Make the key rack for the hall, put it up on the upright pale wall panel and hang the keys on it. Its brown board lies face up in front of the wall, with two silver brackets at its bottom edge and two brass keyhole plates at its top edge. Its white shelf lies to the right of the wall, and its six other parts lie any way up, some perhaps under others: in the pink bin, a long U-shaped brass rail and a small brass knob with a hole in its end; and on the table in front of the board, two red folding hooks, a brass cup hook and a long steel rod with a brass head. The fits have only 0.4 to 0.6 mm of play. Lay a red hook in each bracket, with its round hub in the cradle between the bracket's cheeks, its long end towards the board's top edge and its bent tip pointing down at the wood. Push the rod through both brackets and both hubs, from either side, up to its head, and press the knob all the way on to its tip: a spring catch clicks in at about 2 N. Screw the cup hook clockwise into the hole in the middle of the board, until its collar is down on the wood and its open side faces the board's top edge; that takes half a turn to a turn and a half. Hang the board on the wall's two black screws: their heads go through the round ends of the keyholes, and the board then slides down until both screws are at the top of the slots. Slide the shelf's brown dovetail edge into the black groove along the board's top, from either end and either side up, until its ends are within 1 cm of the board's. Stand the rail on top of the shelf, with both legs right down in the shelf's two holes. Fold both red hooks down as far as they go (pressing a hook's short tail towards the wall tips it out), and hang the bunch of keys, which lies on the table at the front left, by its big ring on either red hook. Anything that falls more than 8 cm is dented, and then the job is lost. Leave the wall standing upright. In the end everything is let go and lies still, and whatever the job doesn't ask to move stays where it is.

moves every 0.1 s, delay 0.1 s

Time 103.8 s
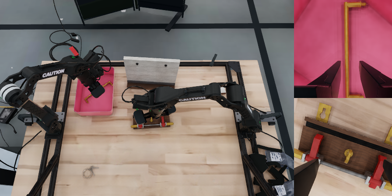C565 R504745339486599506590510543079 L432748381513599509562499422021

R502501501506481505500
R501501500506482505500
R501501499506482506500
R501501500506481506500
R502502500506481505500
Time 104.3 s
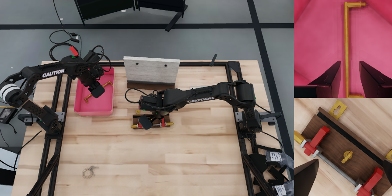C565 R505745339474596509570512571079 L432748381513599509562499422021

R502501500505481505500
R502501500505482505500
R502502500506482505500
R502502500506481506500
R502502500506481506500
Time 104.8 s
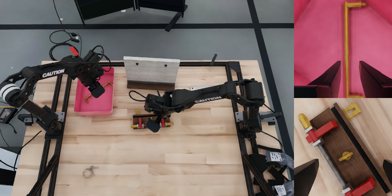C565 R505746339463593508542509590079 L432748381513599509562499422021

R501501500506481506500
R501501500506482505500
R502501499506482505500
R502501499505481505500
R502501500505481506500
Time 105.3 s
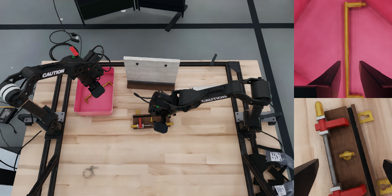C565 R506747339453588502511504599079 L432748381513599509562499422021

R502502500506481506500
R501501499504489503500
R500500500501497501500
hold
hold
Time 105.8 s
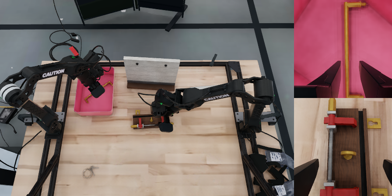C565 R506747339449586498495500600079 L432748381513599509562499422021

hold
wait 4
R498505499
R497508499
R497507499
R497507500
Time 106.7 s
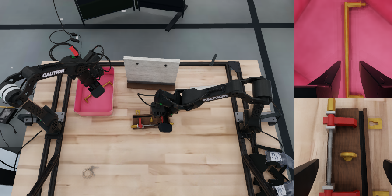C565 R506749339449586497494500600079 L432748381513599509562499422021

R497509500500499500500
R497509500
R498505500
R498504500
R497505500
